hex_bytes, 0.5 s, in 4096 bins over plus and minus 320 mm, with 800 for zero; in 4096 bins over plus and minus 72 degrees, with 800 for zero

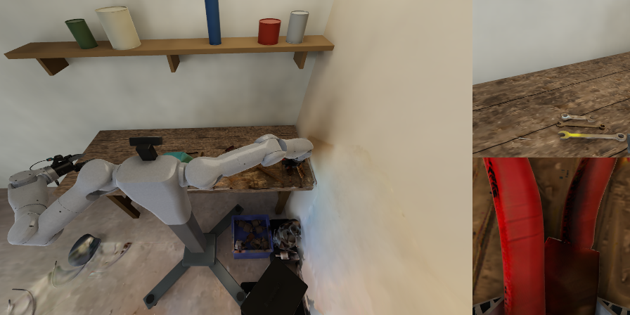R 342 925 706, -2 98 22, 99 -1 11, 41. L -845 726 637, 46 26 85, 88 -3 -47, 83. Camera 942, -1 76 65, 100 2 0

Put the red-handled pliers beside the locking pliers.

8047FB7F880580E80550E800800800800800800000
